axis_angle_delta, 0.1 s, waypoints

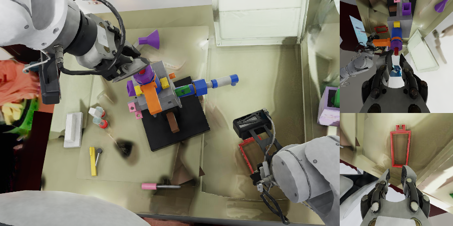R 253 -208 40, 13 28 -95, 46 -87 -19, 30. L 367 7 331, 11 -34 -93, 94 35 -1, 14. Camera 105 -205 847, 31 25 -92, 11 -97 -23

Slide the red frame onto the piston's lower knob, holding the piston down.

right position: 2.7 -0.1 -0.7; rotation: -0.85 -0.53 0.01 5.6; gripper: 3.0
left position: 0.0 0.0 0.0; rotation: 0.64 -0.35 0.69 0.1; gripper: 1.5
